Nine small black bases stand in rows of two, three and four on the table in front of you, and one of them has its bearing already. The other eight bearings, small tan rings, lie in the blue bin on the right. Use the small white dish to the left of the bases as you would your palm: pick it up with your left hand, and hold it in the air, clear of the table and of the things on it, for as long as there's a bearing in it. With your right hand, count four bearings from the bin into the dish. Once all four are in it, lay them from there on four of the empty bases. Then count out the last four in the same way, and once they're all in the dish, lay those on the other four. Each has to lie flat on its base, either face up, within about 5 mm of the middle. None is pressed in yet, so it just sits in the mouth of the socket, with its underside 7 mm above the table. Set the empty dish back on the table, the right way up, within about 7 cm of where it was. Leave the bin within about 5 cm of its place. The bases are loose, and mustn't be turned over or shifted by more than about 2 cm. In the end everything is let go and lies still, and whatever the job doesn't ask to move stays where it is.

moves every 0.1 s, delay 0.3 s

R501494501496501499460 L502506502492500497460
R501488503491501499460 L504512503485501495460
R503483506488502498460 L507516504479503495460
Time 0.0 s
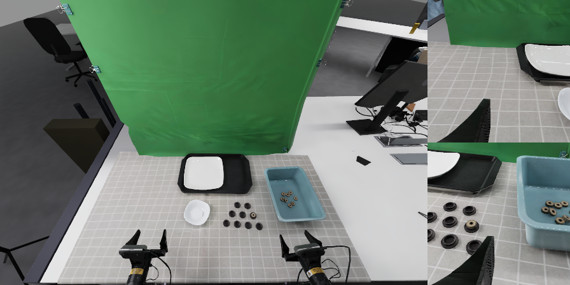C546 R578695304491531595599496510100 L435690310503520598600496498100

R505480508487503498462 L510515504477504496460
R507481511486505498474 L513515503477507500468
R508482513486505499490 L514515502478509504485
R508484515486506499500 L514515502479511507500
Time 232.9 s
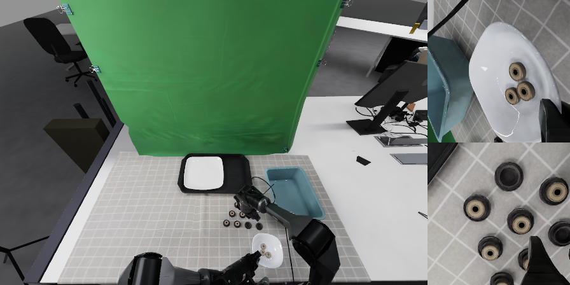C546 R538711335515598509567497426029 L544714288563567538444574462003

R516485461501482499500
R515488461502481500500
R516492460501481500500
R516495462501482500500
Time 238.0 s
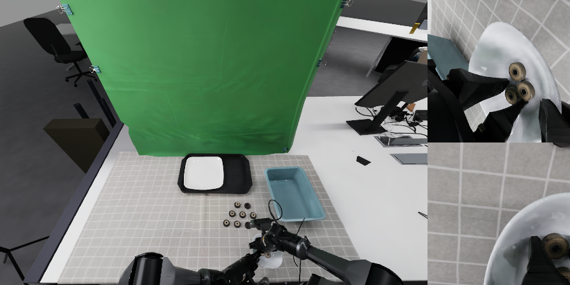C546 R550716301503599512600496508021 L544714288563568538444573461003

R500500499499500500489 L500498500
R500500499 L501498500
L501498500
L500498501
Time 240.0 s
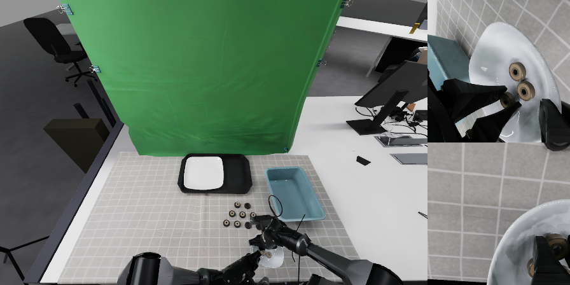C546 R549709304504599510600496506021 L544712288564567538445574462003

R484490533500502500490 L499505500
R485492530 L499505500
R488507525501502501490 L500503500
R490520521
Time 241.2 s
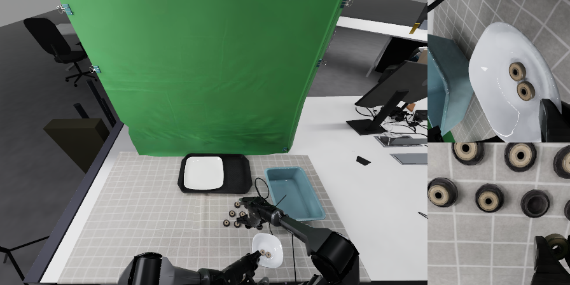C546 R539716324505600507600495501021 L544713288563567538445574462003

R498501503
R498498502
R498498501
R498498502
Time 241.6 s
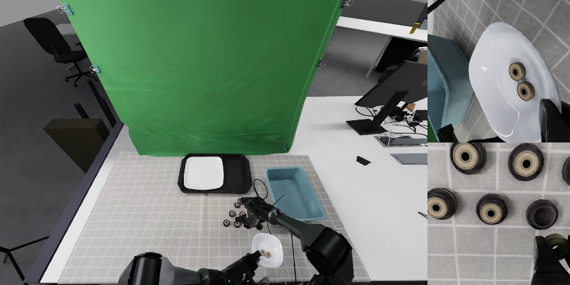C546 R539719325504600507600496499021 L544713288563567538444574462003

R498498502
R499500502
R500503503
R501506503
R502508503
R502509502
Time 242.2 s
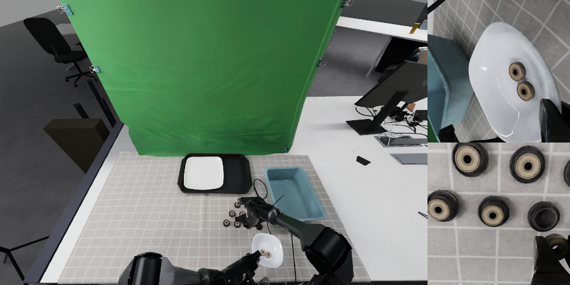C546 R538719326503600508600497499021 L544713288563567538444574462003

R501506501
R501503501
hold
hold
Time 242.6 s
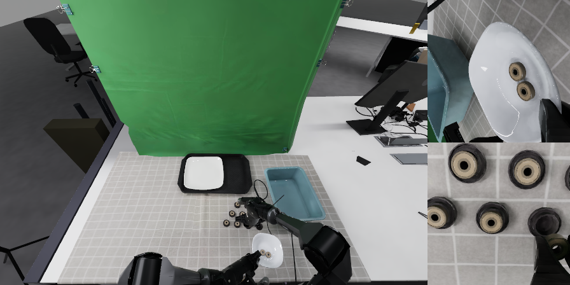C546 R539721327503600508600497498021 L544713288563567538444574462003

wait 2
R500507501
R500513503
R500514504
R501513504
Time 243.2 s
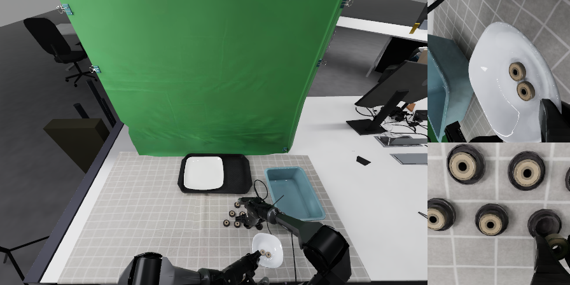C546 R539722327503600508600497498021 L544713288563567538444574462003

R501508503
R501506502
R500503501
R500502501
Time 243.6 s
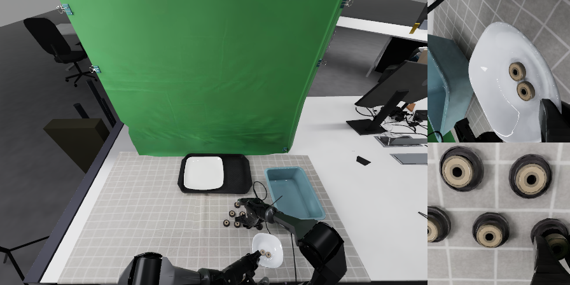C546 R539726328503600508600497498021 L544713288563567538444574462003

hold
hold
R500500500501500499519
R500500500501500499519
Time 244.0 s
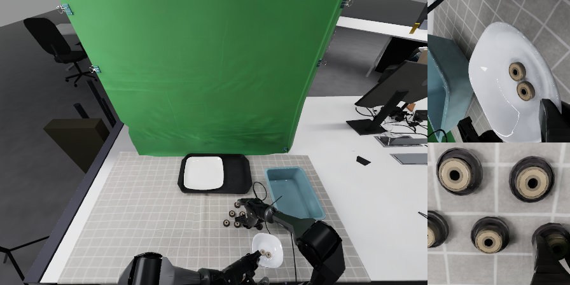C546 R539727328503600508600497498021 L544713288563567538444574462003

R500500500500500500513
hold
hold
hold
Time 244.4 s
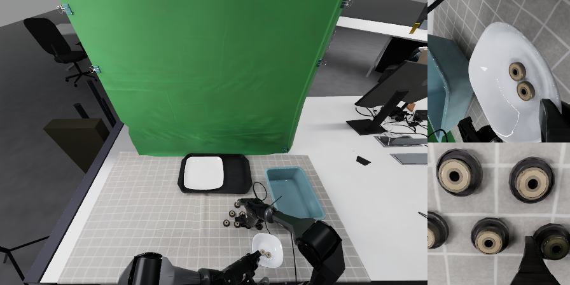C546 R539727328503600508600497498038 L544713288563567538444574462003

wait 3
R500497500
R500493500
R500487500
R499481500
R499476501499508500490
R498474501498516501490
R498471498497522501494
R499468495496525502500
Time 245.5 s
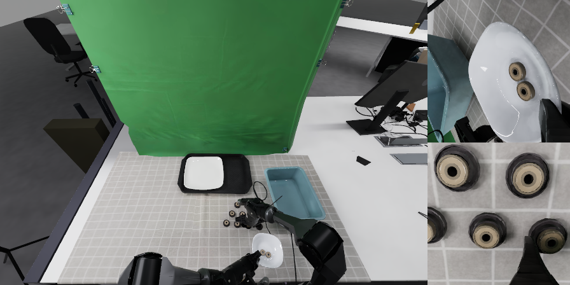C546 R540724328504600507600496498034 L544713288563567538444574462003

R501466489496526503500
R503465485496526503500
R504466481496526503500
R505468478496526503500
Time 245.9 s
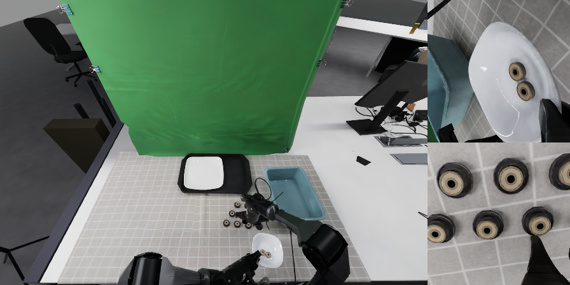C546 R540717327506600502597495475029 L544713288563567538444574462003

R505473476496526504500
R506478474496526504500
R508487471495526504500
R508493471494526504500
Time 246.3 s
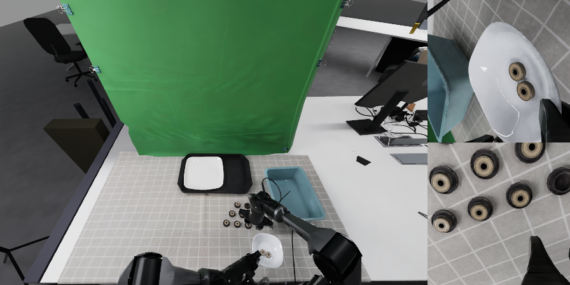C546 R542707321503600497586496450029 L544713288563567538444574462003

R508497472495526505500
R507498473495526505500
R506499476496526505500
R504499479497526506500
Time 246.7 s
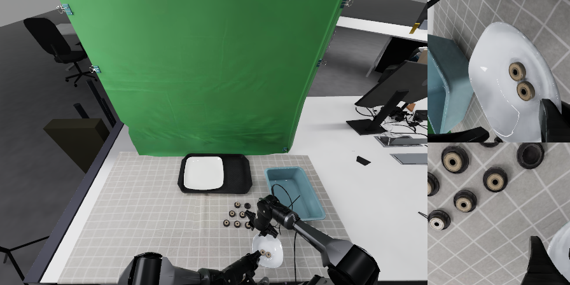C546 R545705312498600492570496429029 L544713288563567538444574462003

R503499482498526506500
R502499483498526506500
R502499485499526506500
R502499487499526506500
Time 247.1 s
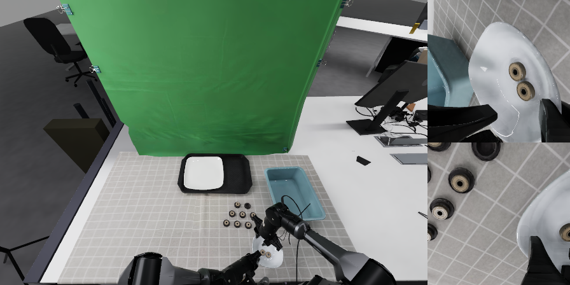C546 R549706304492599489549495413029 L544713288563567538444574462003

R501499490499526507500
R500499491499526507500
R499498495500518505500
R498498498500511503500
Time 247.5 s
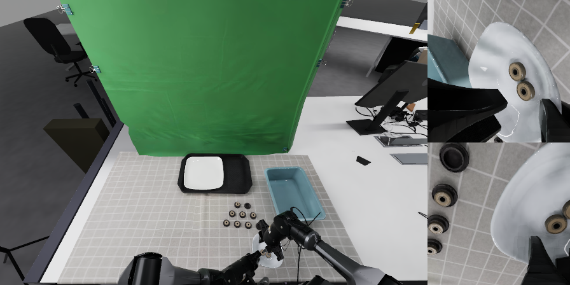C546 R551706299484598491524495403029 L544713288563567538444574462003

R498500499500505502500
R497503498500503502500
R497505497
R496506498
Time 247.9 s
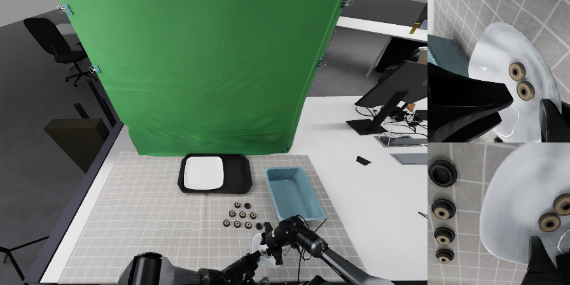C546 R551707298480598494510496401029 L544713288563567538444574462003

R496505498
R496503498
R497501498
R497500498
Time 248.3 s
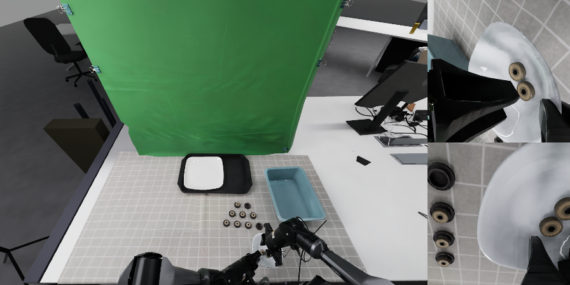C546 R551709297480598495509497400029 L544713288563567538444574462003

R497500498
R497500498
R498500498
R498499499
hold
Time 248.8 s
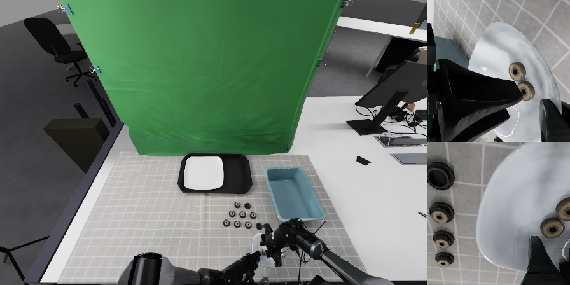C546 R551709297479598495508497400029 L544713288563567538444574462003

hold
hold
hold
R499505498
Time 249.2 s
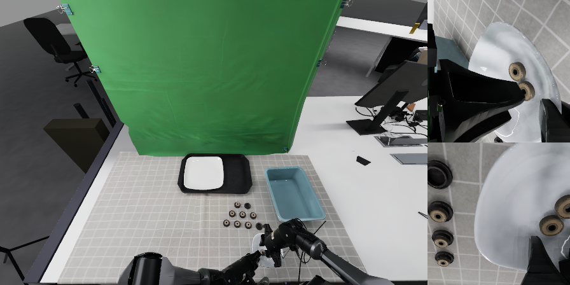C546 R550709297478598495507496400029 L544713288563567538444574462003

R499509497
R499512496
R499512497
R499511499
R500510500
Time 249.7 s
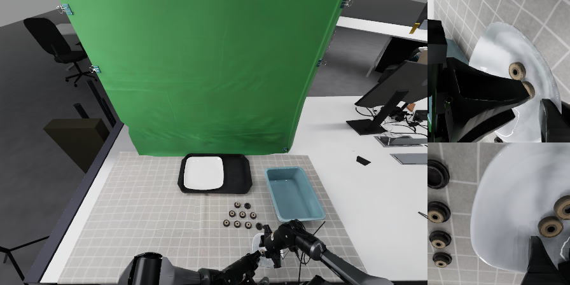C546 R550711296478597495508496400029 L544713288563567538444574462003

R500508500
R500507500
R501508500
R501506500
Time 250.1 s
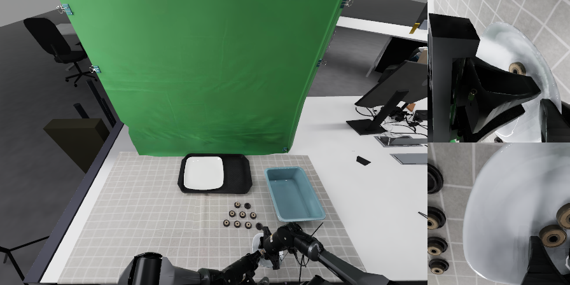C546 R550714296478597495507496400029 L544713288563567538444574462003

R501504500
R501503500
R501503500
R501502500500499499481
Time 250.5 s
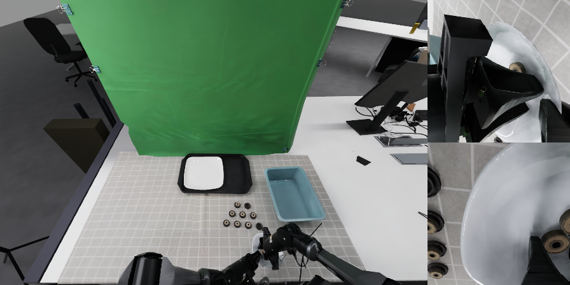C546 R550715296478597495507496400029 L544714288563568538444574462003

R501502500500499499481
R501501500500499499489
R501501500500499499489
R501501499500499499489
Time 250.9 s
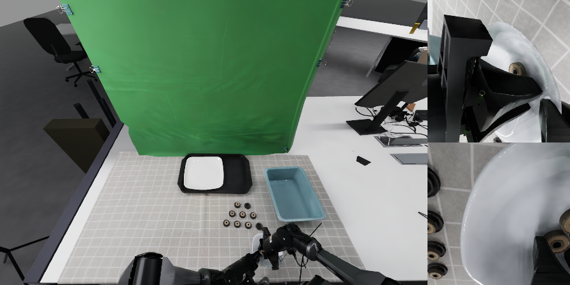C546 R550715296478597495507496400021 L544714288563568538444574462003

hold
hold
hold
hold
R501493499
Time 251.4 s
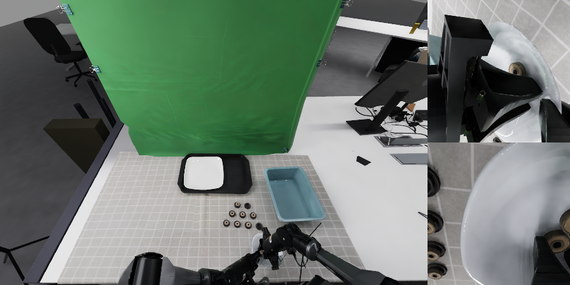C546 R549716296478597495507496400021 L544714288563568538444573461003

R500486500
R499475506
R497464513501500499490
R495463526502501498490
R495466534503501498490
R497475532
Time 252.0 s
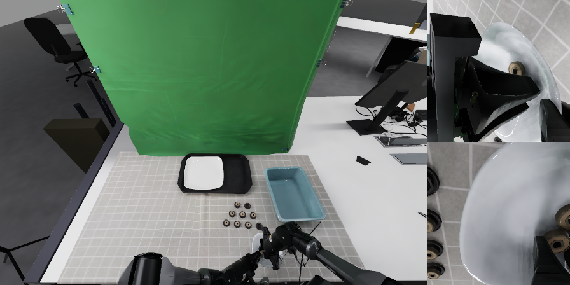C546 R549711296480598493509494401021 L544714288563568538444574461003

R497484535501502498490
R496490540
R495492543501501499490
R495499544502500499490
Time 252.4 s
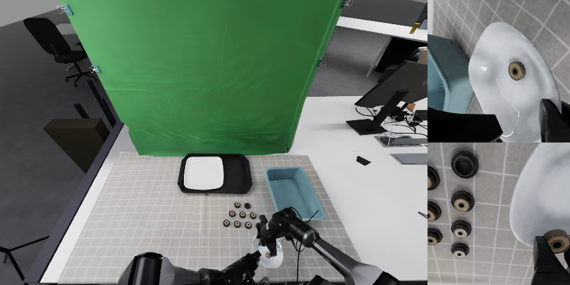C546 R547704306483598494508496400021 L544714288563568538444574461003

R496505543502500498490
R496510542501500498490
R495512544502500498490
R495513545503500499490
